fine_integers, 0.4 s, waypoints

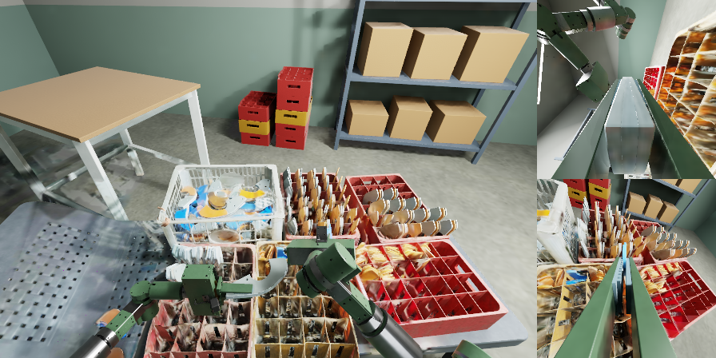R 600 -165 326, 78 -33 -54, -22 -94 26, 3. L 472 55 278, -4 -100 5, -11 -5 -99, 12. Base. Camera 135 -1 908, 79 0 -62, 0 -100 -1
60020,-16482,32586,24896,-1047,12807,349,47167,5490,27798,672,-20932,21969,1192,0,0,0

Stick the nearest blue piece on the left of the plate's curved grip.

55884,-14129,34073,21561,5046,14658,0,46271,3079,27336,-1395,-21667,21046,0,0,0,-40
